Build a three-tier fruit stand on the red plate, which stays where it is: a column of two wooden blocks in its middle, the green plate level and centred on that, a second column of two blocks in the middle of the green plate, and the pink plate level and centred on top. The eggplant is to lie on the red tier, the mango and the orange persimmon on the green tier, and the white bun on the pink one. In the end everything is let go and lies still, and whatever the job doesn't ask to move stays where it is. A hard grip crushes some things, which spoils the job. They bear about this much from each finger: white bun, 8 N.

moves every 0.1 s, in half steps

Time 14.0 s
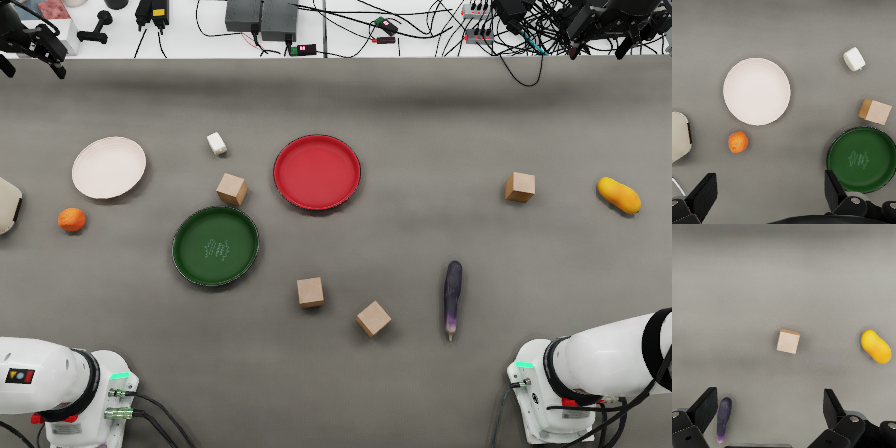C567 R628650408500600493600500501089e630592294 L364651391498600498600502499089e367589274

R490508492500500500483 L512506496
R482516485500500500483 L524512493500502500500
R461534469498502500485 L551528484500508500500
R441546452498504500500 L575540478500510500500
R414564427496506500500 L607556467502518500500
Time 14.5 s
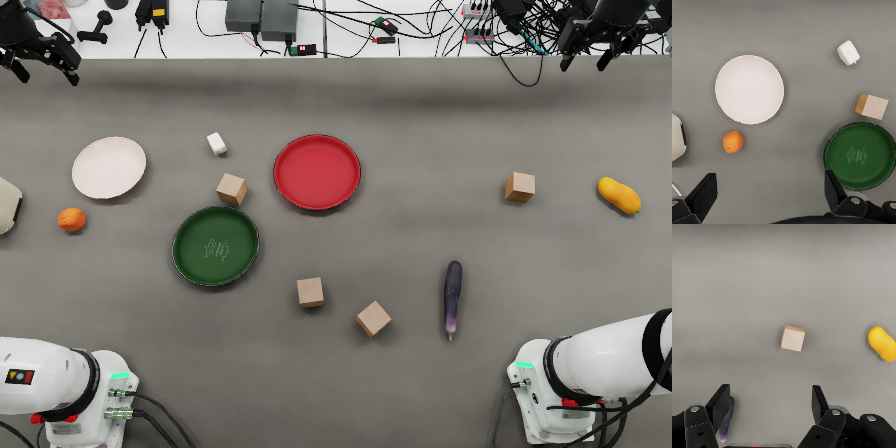C567 R623656406501600490600500501072e629591293 L370655390498600496600502494089e367589274

R399574407494508500500 L629566456504522498500
R387584390492510502500 L646574445504528498500
R384588382490512502500 L652576435506532496500
R386592376488514504500 L654576433506538496500
R392594377488514504500 L650574433506542494500
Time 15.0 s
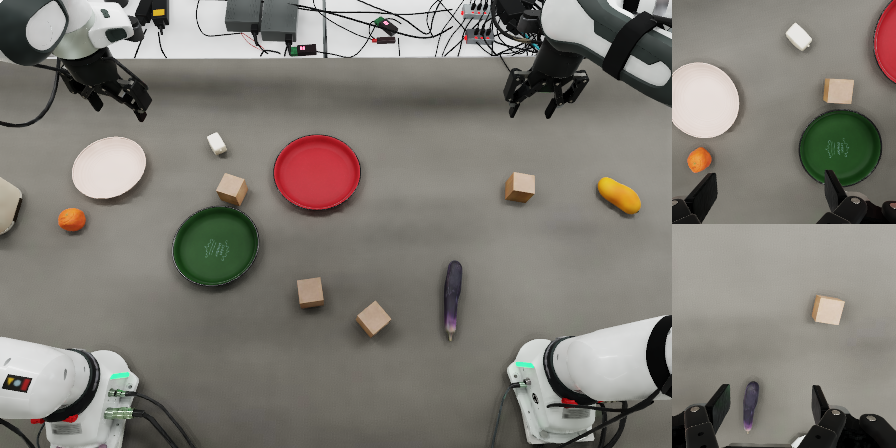C567 R601674388501598481600499495072e627590286 L398670383496600497596503473089e370589271

R404596371488516504500 L648574433504546494500
R414596365486516504500 L646574435504550494500
R433594356486516506500 L640574430502554494500
R445592350486516506500 L638576428502556494500
R463590343488518506500 L635580422500558494500
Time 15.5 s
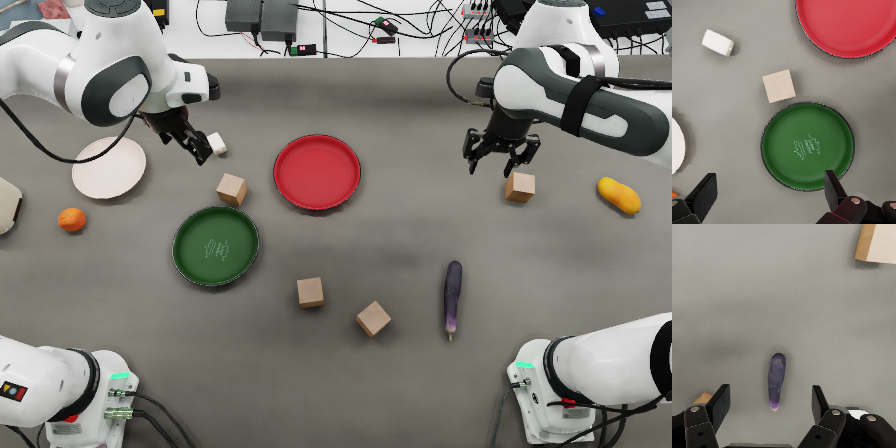C567 R585695365497595469599499488072e626589279 L426685371496600499582503443089e373589269

R473588337490518504500 L633584418500558494500
R481586337492516504500 L627586408500558494500
R485584339492514504500 L621586400498558494500
R487578352494514504500 L614586390498556494500
R488574366496512504500 L608584385498556494500
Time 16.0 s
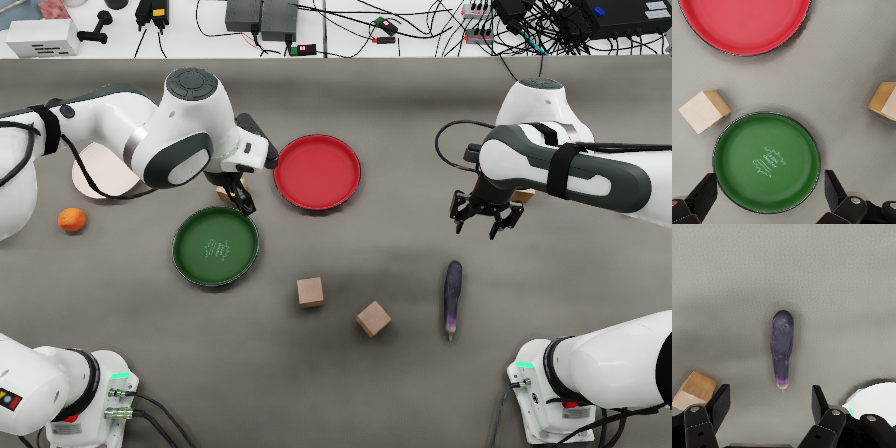C567 R581714337493592460598499480072e628588271 L450702352497600500557502418089e378589270

R491566390500510504500 L606582383498552494500
R491560406502508502500 L606582381498550494500
R494552432502508502500 L604580383498546496500
R494548450504506502500 L602580389498542496500
R495536470504506502500 L591578403500536496500
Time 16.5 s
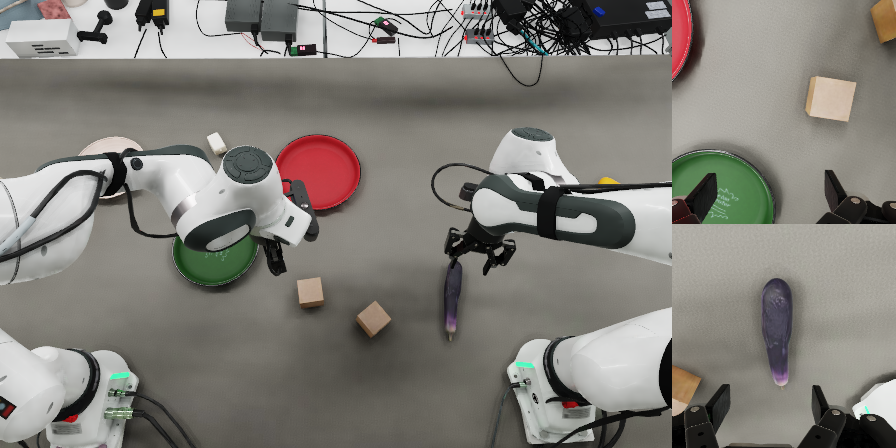C567 R580726322491591459597499478072e628588268 L470717329499600499530499405089e384591273

R495528484 L583576417500532498500
R494516492 L568572432502524498500
R492508496 L562568444502516500500
R492504496 L549562462502510500500
R490502496 L541556475502506500500
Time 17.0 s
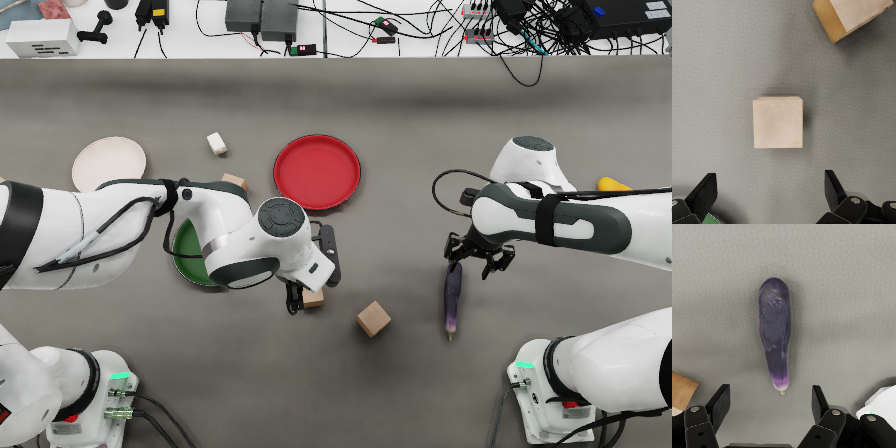C567 R580729321490591460597500476072e628588267 L481730315499600498516498401089e392594280

R492502496 L530544491
R496502496 L522536501
L516520507
L512508506
L512500508
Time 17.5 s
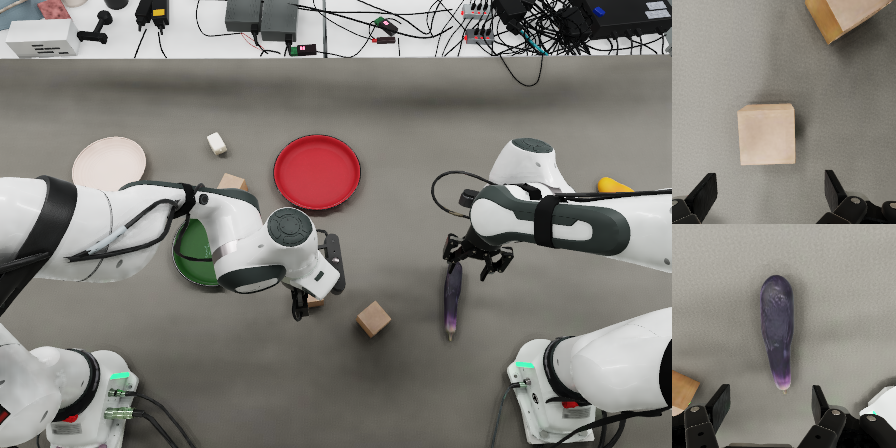C567 R579729320490591461597500476072e628588267 L483736314499600497515497401089e396597284

L510498508506498498500
L510498508506498498500
L508498506
L508498504
L506500502
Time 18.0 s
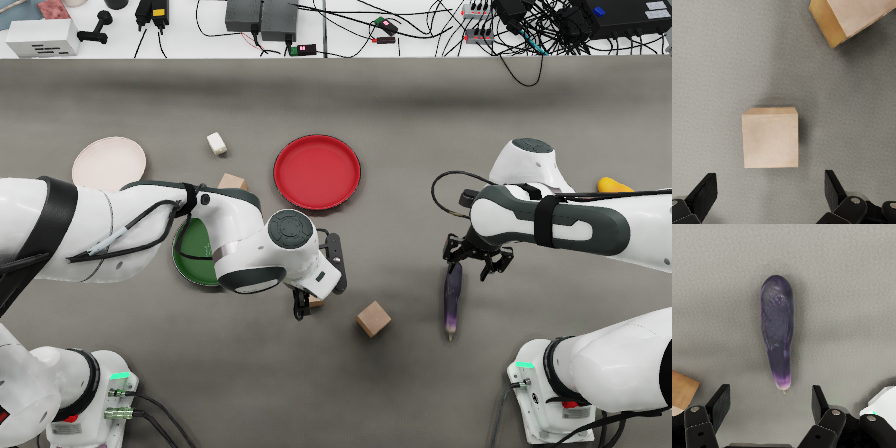C567 R579729320490591461597500476072e628588267 L484736314500600499516499401089e396597284

hold
hold
hold
hold
R498514498
R498528494
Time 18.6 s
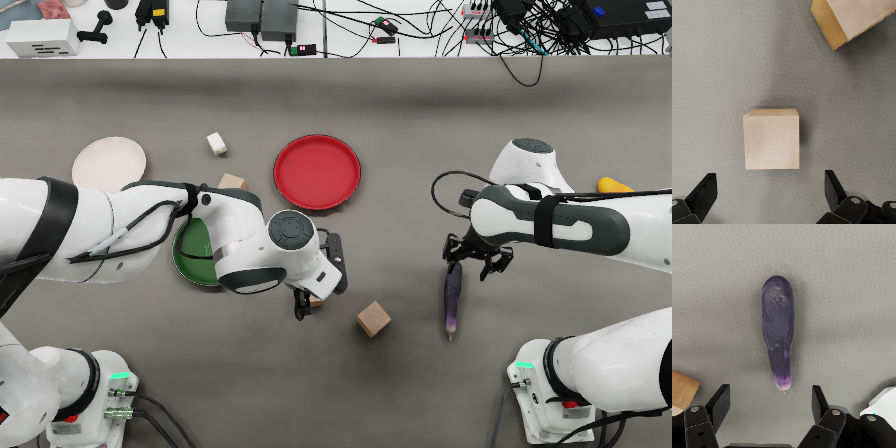C567 R579730320489591461597501476072e627588268 L484736315500600500516500401089e396597284

R496562486500496500500
R495592480498494498500
R495612474496494498500
R495620472494494498500
R497610474494496498500
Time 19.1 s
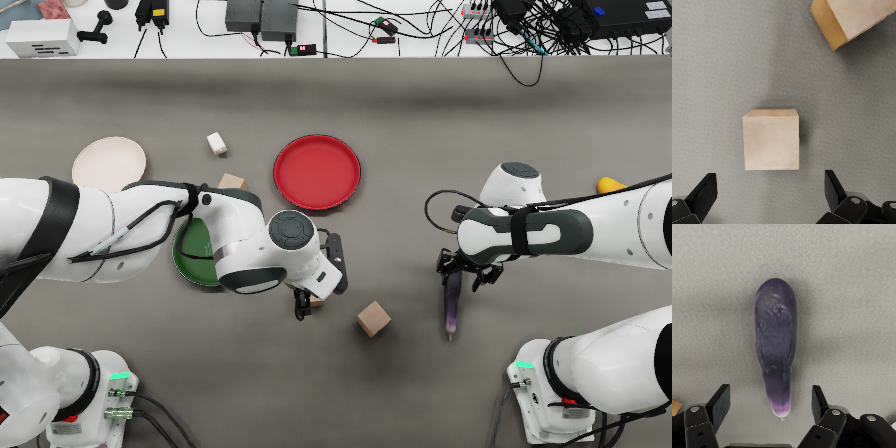C567 R579745317490592462598501478072e622589279 L484736315500600500516500401089e396597284

R499596476494498498500
R499572482
R496550488
R492526496
R488510502
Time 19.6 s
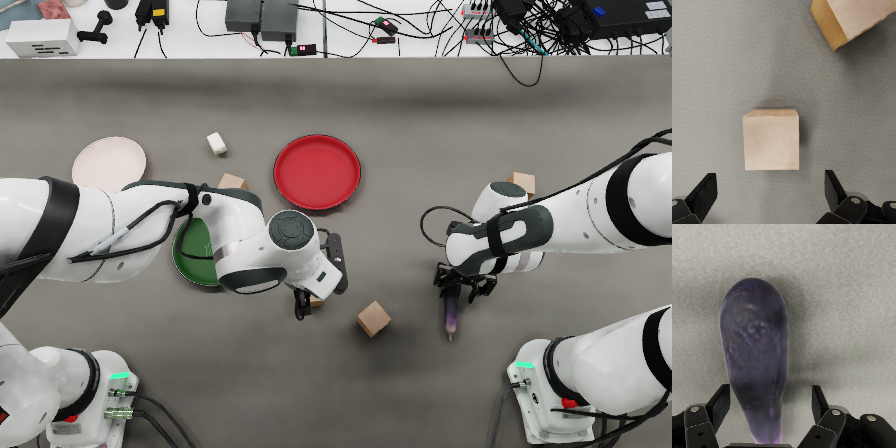C567 R580757313492591460598500479072e615593292 L484736315500600500516500401089e396597284

R486502504500500502489
R486500506500500502489
R490500504500500502479
R496502502500500500489
R498502500498500500483
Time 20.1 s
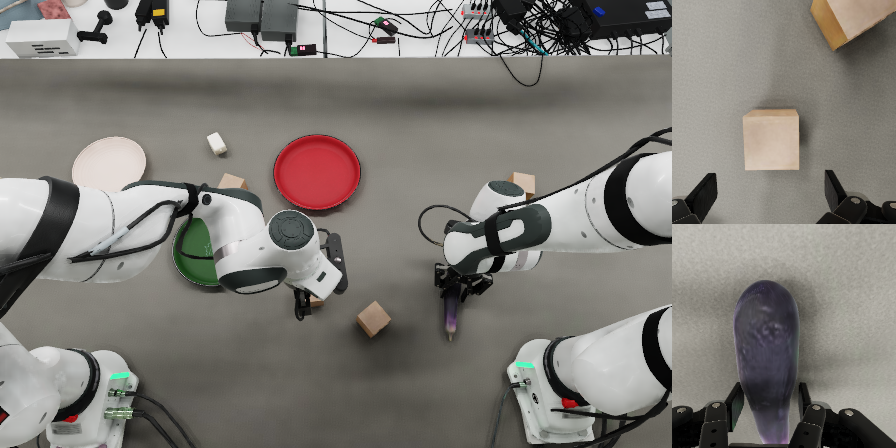C567 R578757314491591461598501479050e615593292 L484736315500600500516500401089e396597284

R500504498498500500493
R500504498498500500486
R502502498500500500493
R502500500500500500481
R502500500500500500488
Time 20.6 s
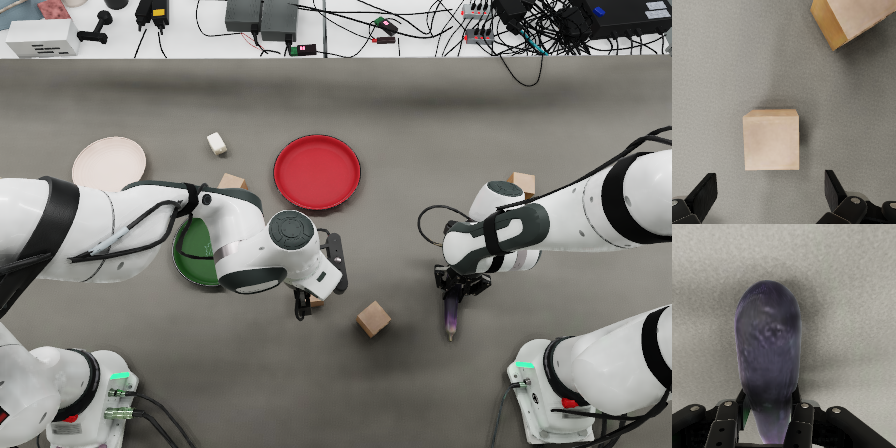C567 R578757314491591460598500479034e614593293 L484736315500600500516500401089e396597284

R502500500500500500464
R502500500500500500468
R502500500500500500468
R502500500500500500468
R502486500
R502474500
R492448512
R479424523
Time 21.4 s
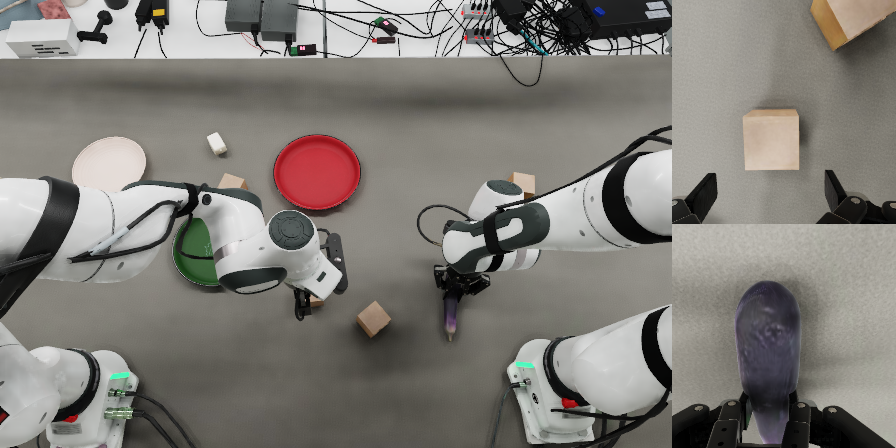C567 R577756314490591459598501479032e614593293 L484736315500600500516500401089e396597284

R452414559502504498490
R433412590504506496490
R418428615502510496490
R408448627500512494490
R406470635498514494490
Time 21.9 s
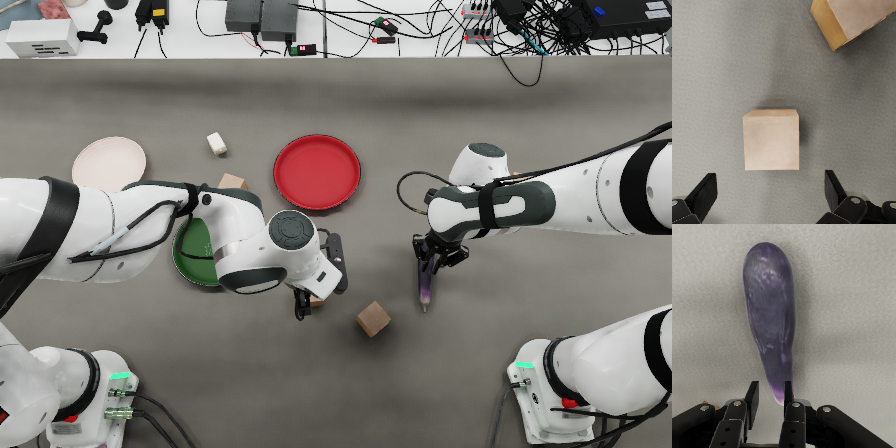C567 R560742331486592462597504474018e615593292 L484736315500600500516500401089e396597284

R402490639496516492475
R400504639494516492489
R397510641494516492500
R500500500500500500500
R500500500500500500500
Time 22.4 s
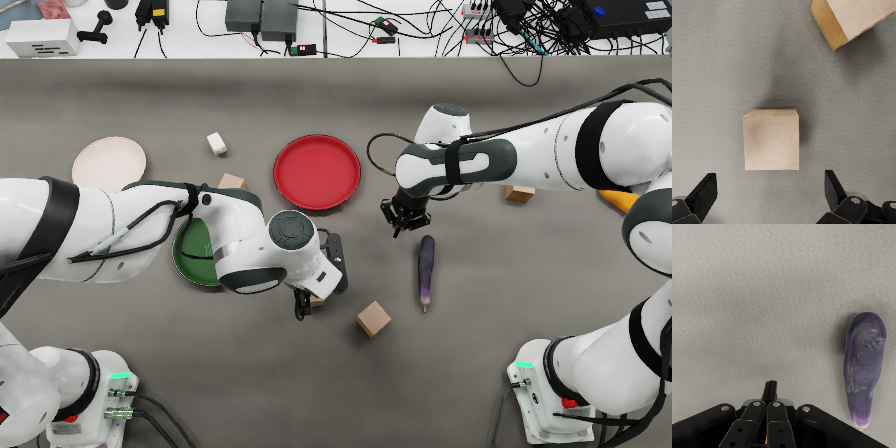C567 R542742350482591462594505467000e608600306 L484736315500600500516500401089e396597284

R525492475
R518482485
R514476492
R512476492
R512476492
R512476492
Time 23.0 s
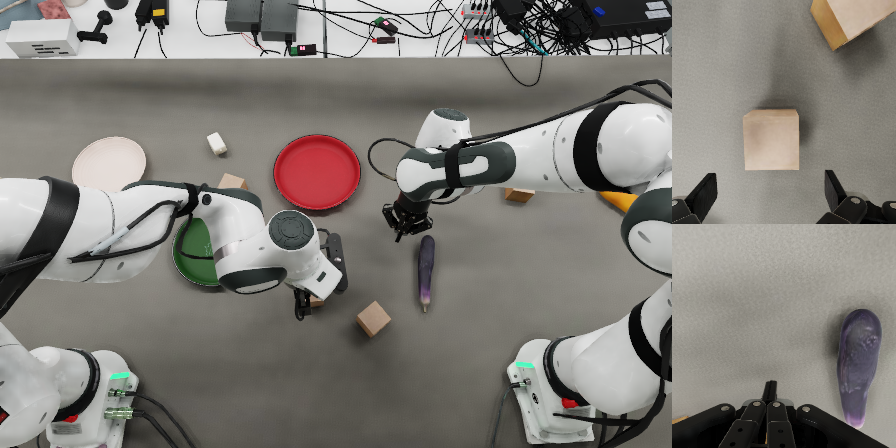C567 R544743348482591461594504467000e608600306 L484736315500600500516500401089e396597284

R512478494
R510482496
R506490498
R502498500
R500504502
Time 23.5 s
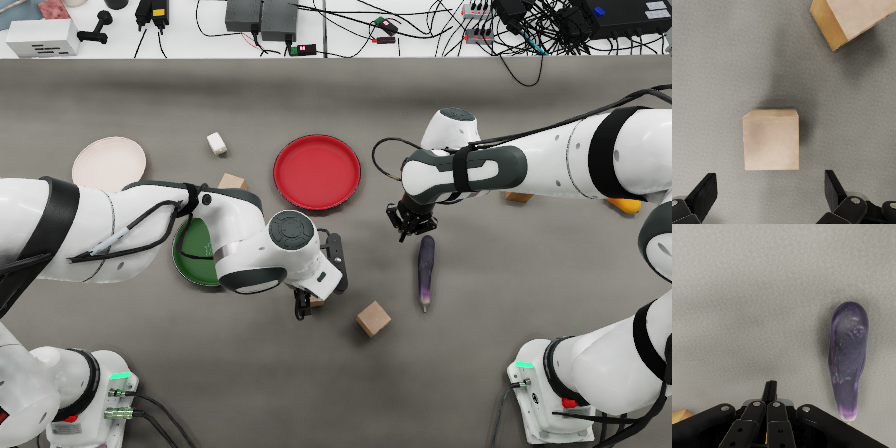C567 R545740347482591464594505467000e610597302 L484736315500600500516500401089e396597284

R498506504
R498506504
R496506504
R496506502
R494506502
R494506502
R498492500
R500478498
R519456483500500500540
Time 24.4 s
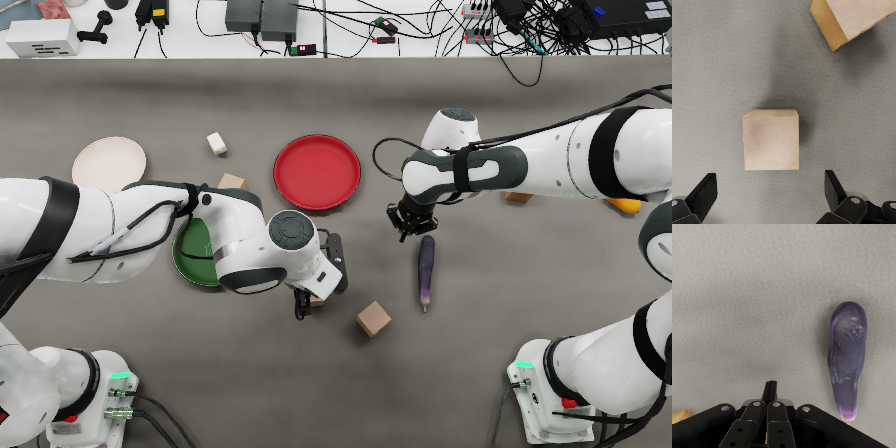C567 R545740347482591463594505467001e611597301 L484736315500600500516500401089e396597284

R537432465500500500540
R564414444512492492540
R588402425526484487540
R601408415535478481540
R607418413539476479529
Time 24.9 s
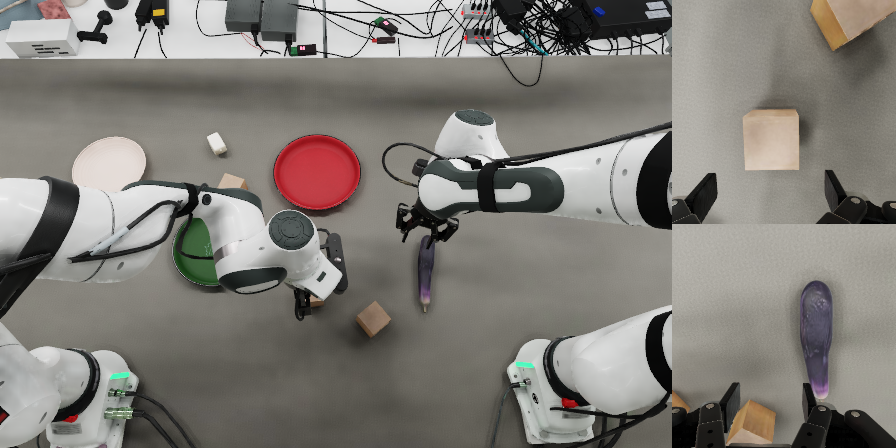C567 R553729339488595470596504474063e617591286 L484736315500600500516500401089e396597285

R594450427533482483515
R580482445524488489500
R557506470516492493500
R538520489510494494500
R522514499506494494500
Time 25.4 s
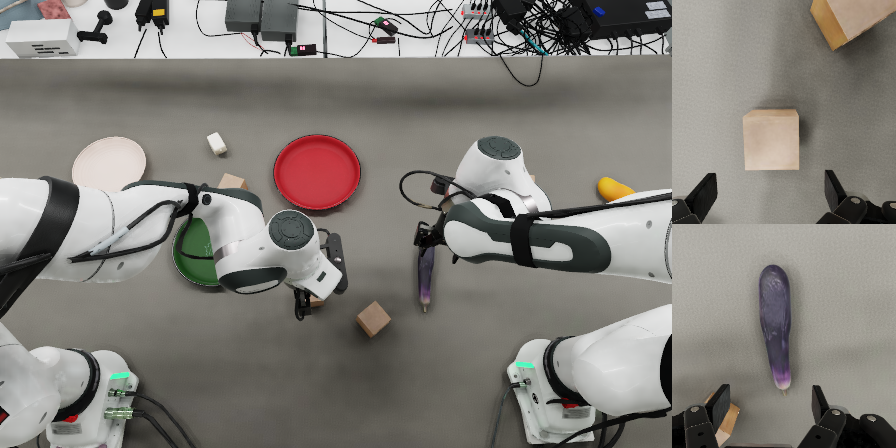C567 R563727330493598480598502478072e625588269 L484736315500600500516500401089e396597285

R512506502504494496500
R508500504504494496500
R508500504504494496500
R508500504504494496500
R508500504504494496500
R506500502504496496500
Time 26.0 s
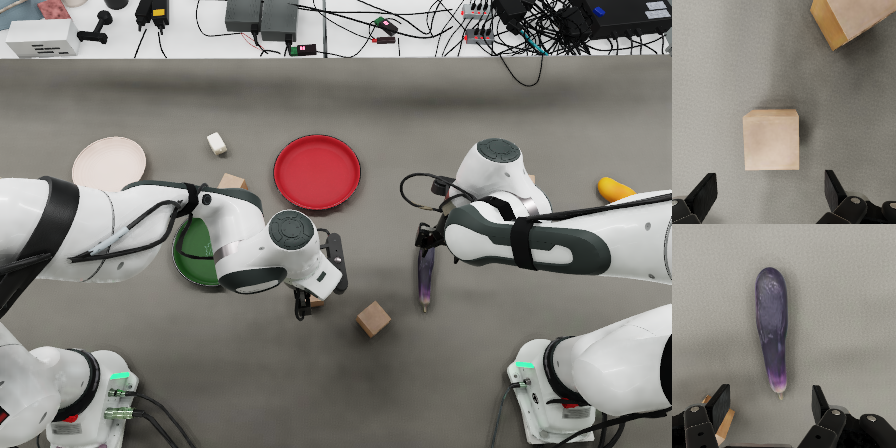C567 R564727331495598481598501480072e625588269 L484736315500600500516500401089e396597285

hold
hold
R502510504
R500520508
R496544514498500500500
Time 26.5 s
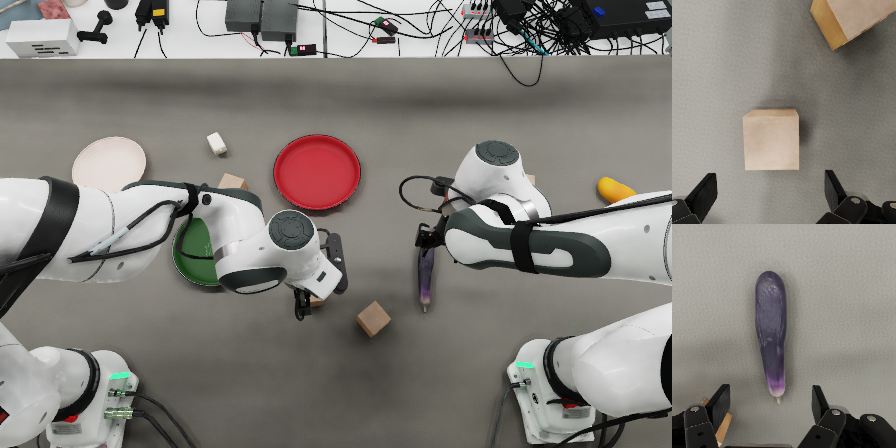C567 R565728331496598483598501481072e624589270 L484736315500600500516500401089e396597285

R491568518
R489594516
R490614514494496500500
R492616506494496500500
R494610502494496500500
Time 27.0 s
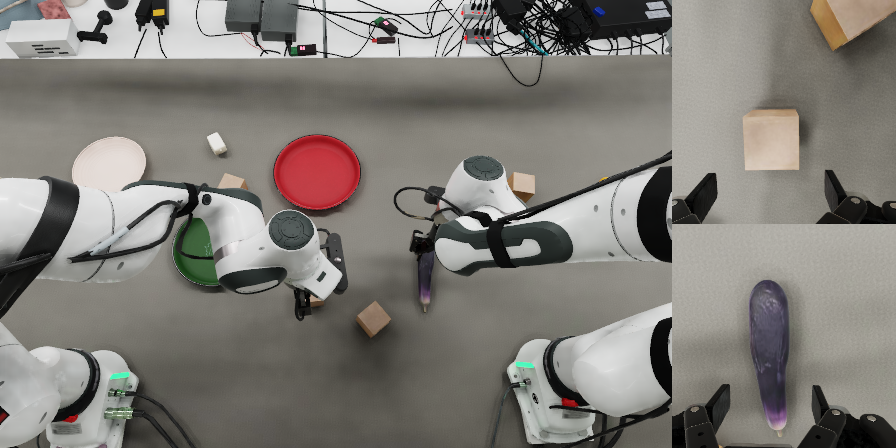C567 R564744333496598483598501481072e617590284 L484736315500600500516500401089e396597285

R494590500494496500500
R494572500496496502500
R492550504
R492534506
R492520508
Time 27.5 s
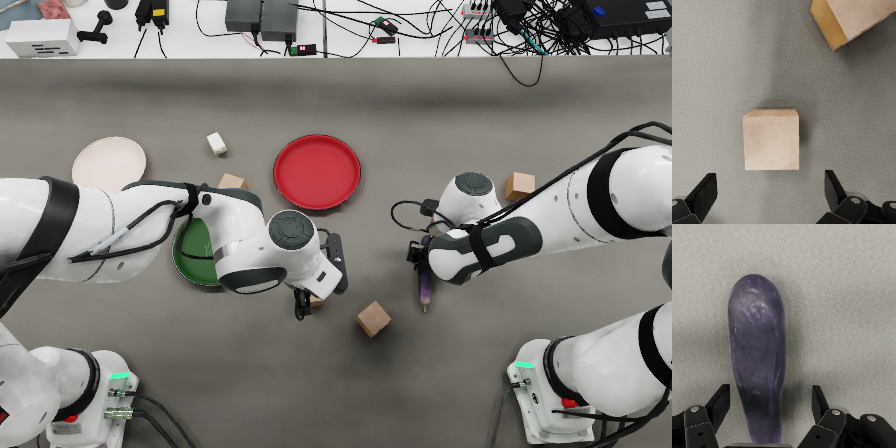C567 R565756331496598482598500481072e611594295 L484736315500600500516500401089e396597285

R492510510
R492504510498498502489
R492504510498498502489
R492504508498498502479
R494504508496498502489
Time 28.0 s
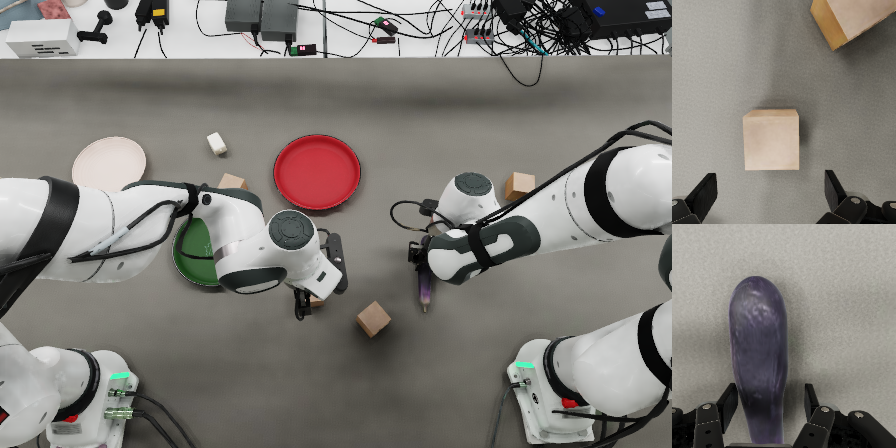C567 R564756332496598482598501481055e611595296 L484736315500600500516500401089e396597285

R494504506496498500483
R496504504496498500493
R498504500496500500487
R500502498498500500493
R502500498498500500481
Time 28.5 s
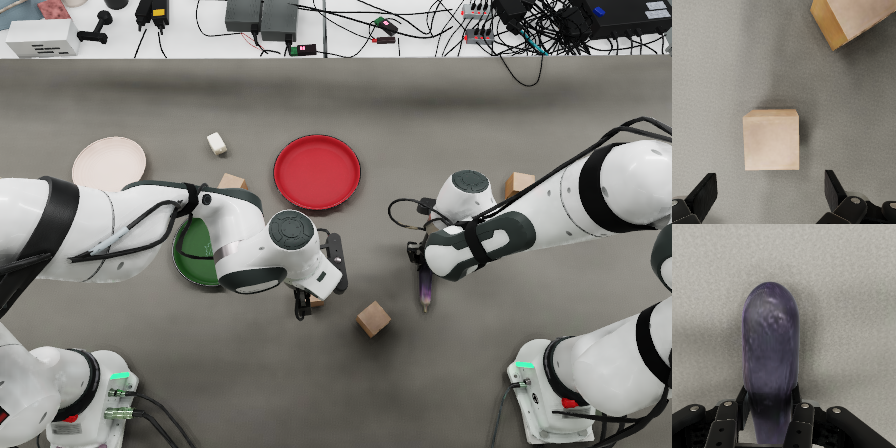C567 R563757333496598481598501482036e610596298 L484736315500600500516500401089e396597285

R502496498498500500488
R502496498500500500465
R502498498500500500468
R502498500500500500468
R502498500500500500468
R502484500
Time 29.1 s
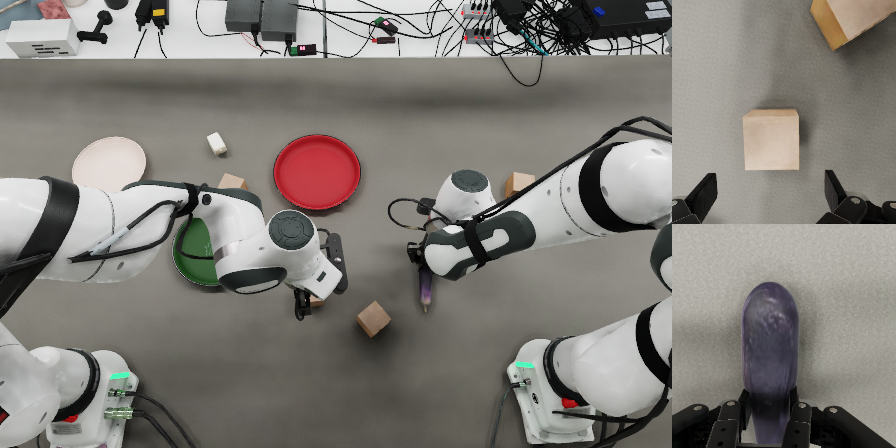C567 R564757333496598480598500482033e610595298 L484736315500600500516500401089e396597285

R502470498
R490444514
R477418527
R446410564504502502490
R423414594506504500490
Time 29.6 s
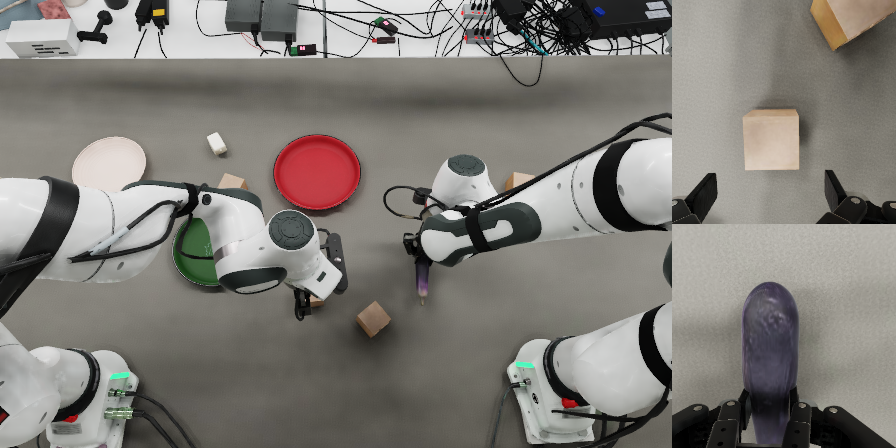C567 R559749338495598479599501483033e612595296 L484736315500600500516500401089e396597285

R404434619504504498490
R392458633502506498490
R381482640500508498490
R375504644498508498490
R369516644498508496490
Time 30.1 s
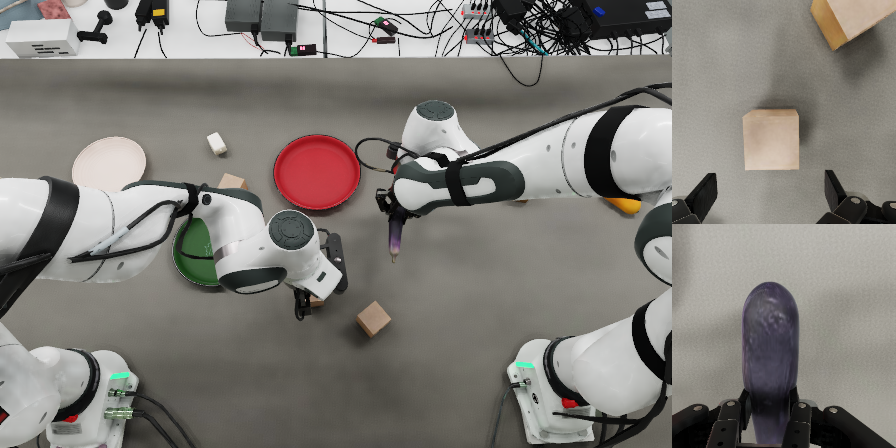C567 R540737362494598481598503481033e608599304 L484736315500600500516500401089e396597285

R365518644498508496490
R363514642498506496490
R364508638500506496490
R372510630500506496490
R378514620502504494490
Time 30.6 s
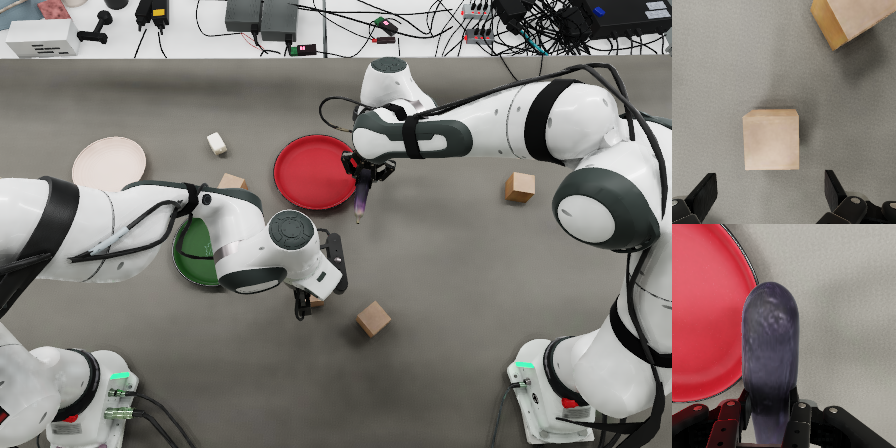C567 R520737387493598480598502478033e596616322 L484736315500600500516500401089e396597285

R393526603502504494490
R403538591502504496490
R424552566504504496490
R443562544504502496490
R459554525504502496490
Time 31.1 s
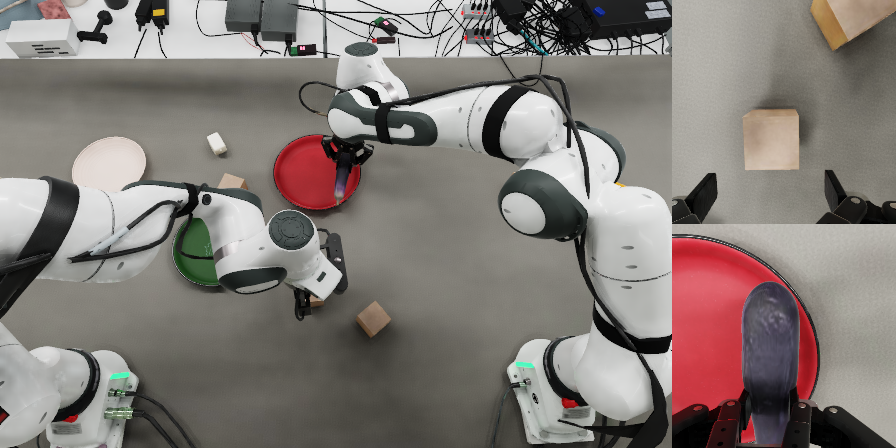C567 R509745400493597479597502477033e588634331 L484736315500600500516500401089e396597285

R470542511504502496490
R474520505504502496490
R476504503506502496490
R478496501506502496490
R478496499506500496490
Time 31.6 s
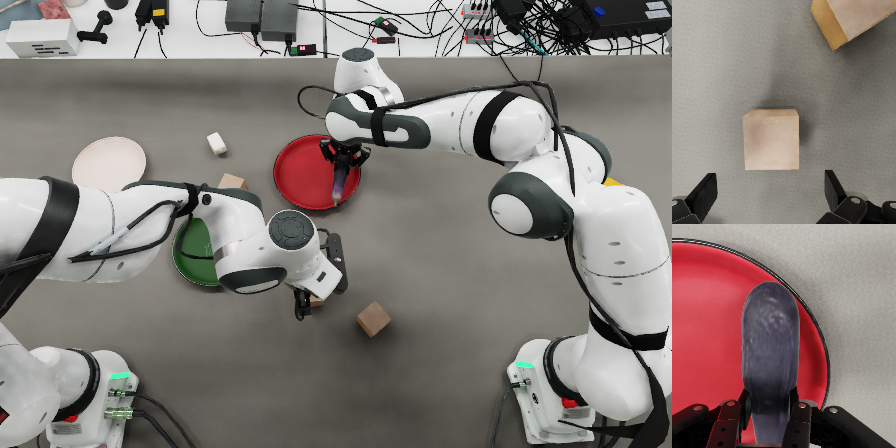C567 R508749401493597478597502477033e587639332 L484736315500600500516500401089e396597285

R480498497506500494490
R480498497506500494490
R482500497504502496490
R488502498
R496504502
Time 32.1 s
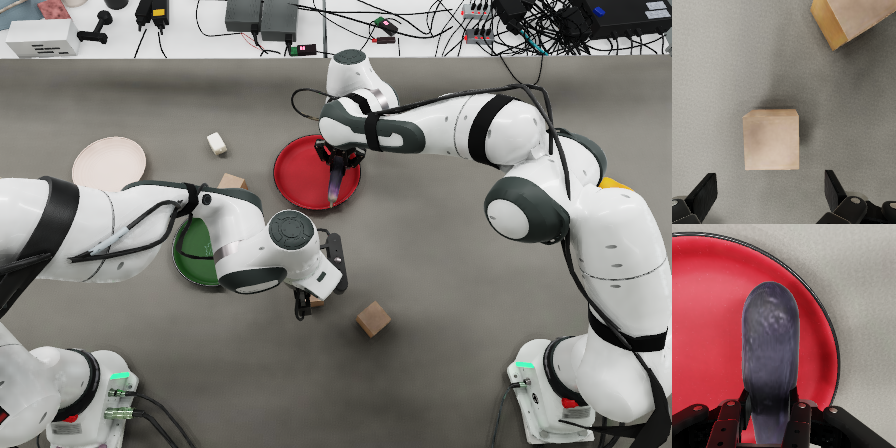C567 R505748400495598481597501477033e585639331 L484736315500600500516500401089e396597285

R502504504
R504502504
hold
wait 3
R498506498 L504512502
R498516496 L512526506
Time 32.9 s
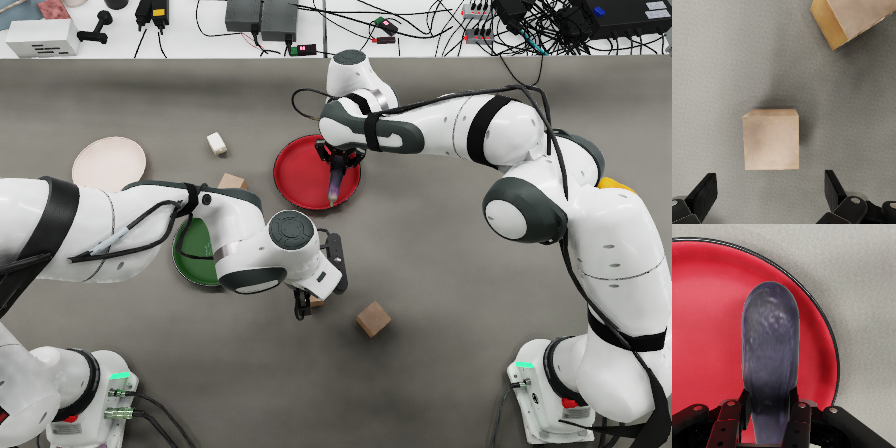C567 R505749401495598481597500476032e584640331 L484736315500600500516500401089e397597285

R496524496 L520554509
R496530496498498500490 L530582513500502500500
R494528498 L536594511
R490524500 L538598505
R490516500 L536582501
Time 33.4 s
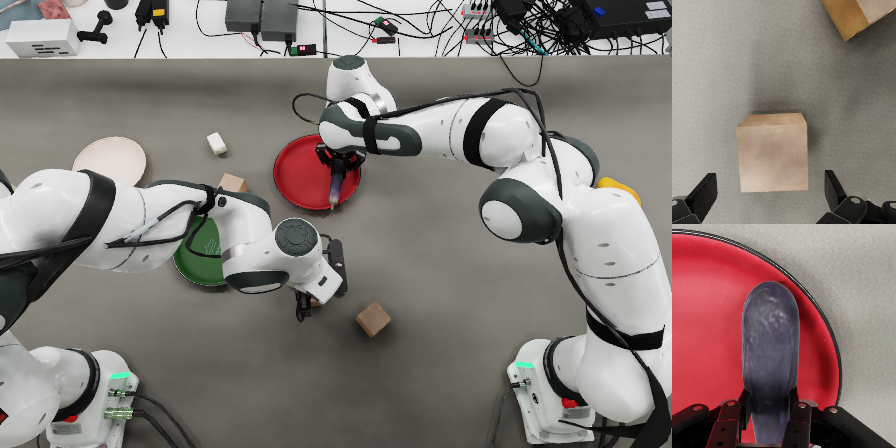C567 R506753401496598480597499476032e584642332 L484747316498600500513500401089e402602291

R490510500 L532564501
R492506498 L530538503
R492504498 L526520505
R492504498 L524510507502496496490
R492504498 L522506507504496496490
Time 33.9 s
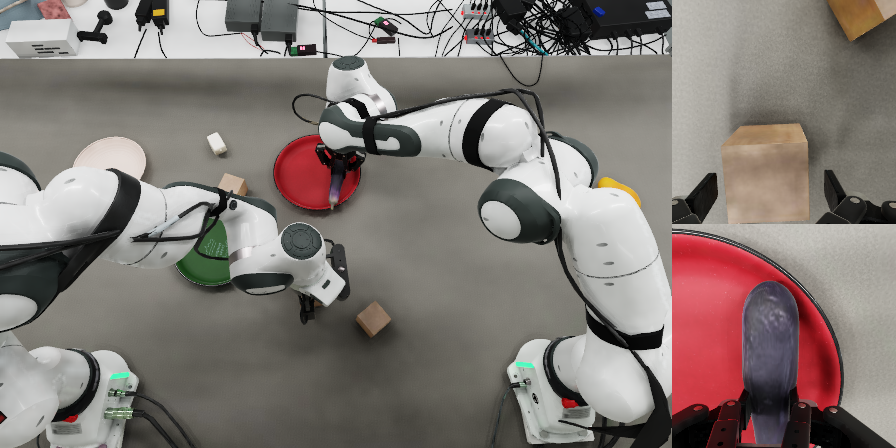C567 R506754401496598480597499476032e584642332 L486753315498600498513499401089e406605295

R492504498500498502526 L520508505502496496481
R492504500500498502526 L518508505502496498490
R494504500500500502526 L516510503502498498485
R496502502500500502516 L512508502502500498493
L508508500500500500488
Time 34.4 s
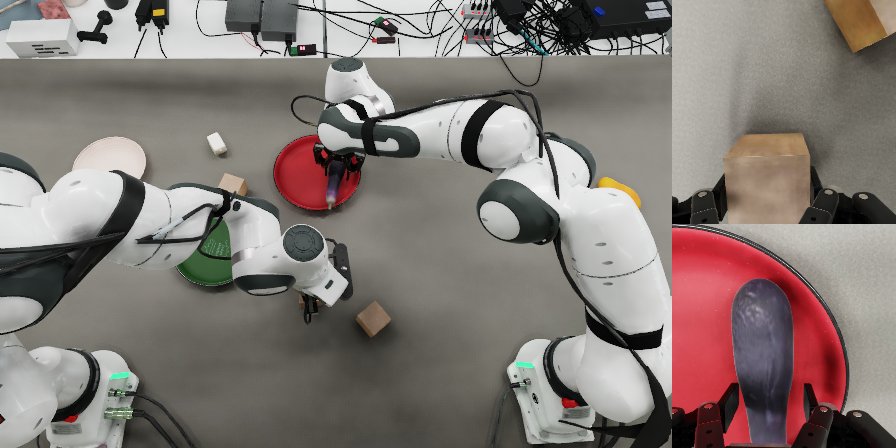C567 R505754400496598480597499476058e584643332 L488753316500600500515500401063e407606294

L502506500500500500494
R500484502 L500502502500500500482
R500470502 L498500502500500500486
R504438498 L498500502500500500460
R510408494 L498500502500500500460
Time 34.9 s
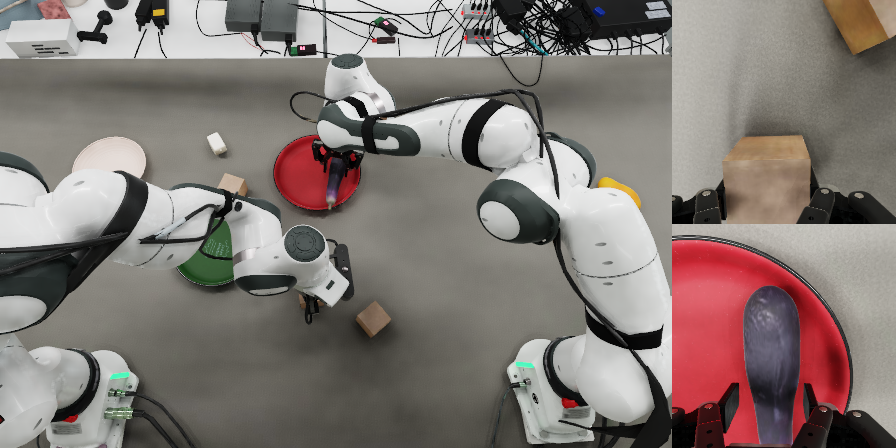C567 R504751402494598481597501476058e584642332 L488754316500600500515500401060e407606295

R550378486500498498531 L498488502500500500460
R589360477500498498531 L498474502
R645380467500498496529 L497448516
R692410454500500494515 L495422528
R718448443500500494500 L490406568498506502490
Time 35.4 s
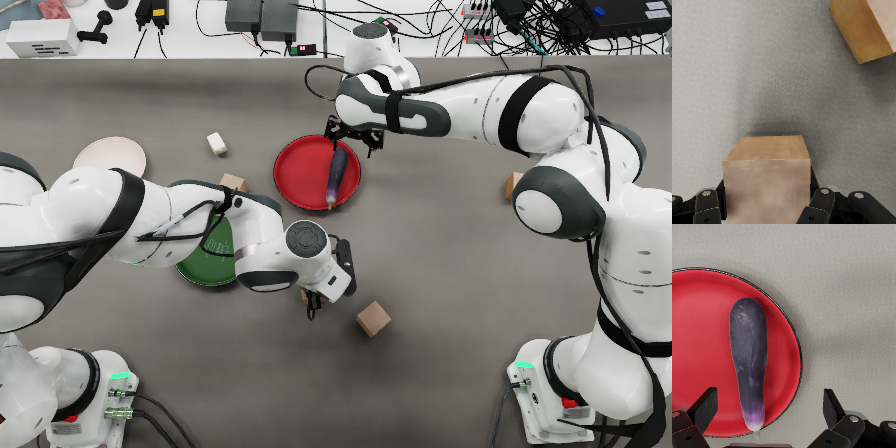C567 R517732404495599484598502478089e593626328 L490750319501600501515501401060e406606295

R728474439504500496500 L485398600498512502490
R726488435506500496500 L482406631496518502490
R722492433506502496500 L481420647496520500490
R718488431508502496500 L483436650494524500490
R716486433508502498500 L489448648492526500490
